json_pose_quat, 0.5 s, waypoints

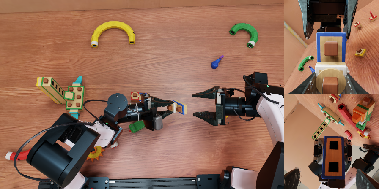R 242 -143 179, 17 92 -34, -79 -8 -61, 62. L 244 -62 154, 15 -99 -9, -79 -7 -61, 30. Camera 19 24 908, 34 1 -94, -2 -100 -1
{"right": {"position": [0.242, -0.143, 0.179], "rotation": [0.541, -0.707, 0.412, 0.193], "gripper": 0.062}, "left": {"position": [0.244, -0.062, 0.154], "rotation": [0.253, 0.373, -0.635, 0.627], "gripper": 0.030}}

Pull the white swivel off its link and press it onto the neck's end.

{"right": {"position": [0.244, -0.117, 0.157], "rotation": [0.538, -0.704, 0.417, 0.205]}, "left": {"position": [0.244, -0.062, 0.156], "rotation": [0.251, 0.371, -0.634, 0.631], "gripper": 0.000}}
